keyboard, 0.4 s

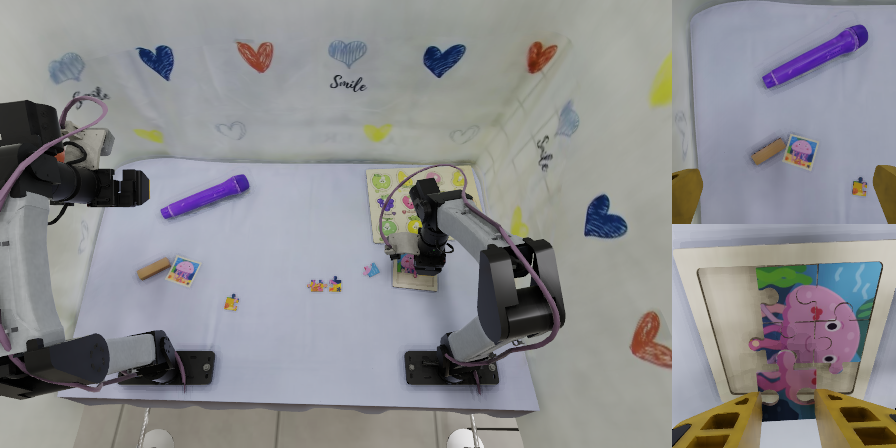R 225 863 349, 6 100 -7, 11 6 99, 28. L -399 599 381, 0 89 47, 100 -1 1, 94. Camera 907, 1 89 46, 100 -1 0

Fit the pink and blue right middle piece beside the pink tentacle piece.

R> d5 f4 s3 l1 x5
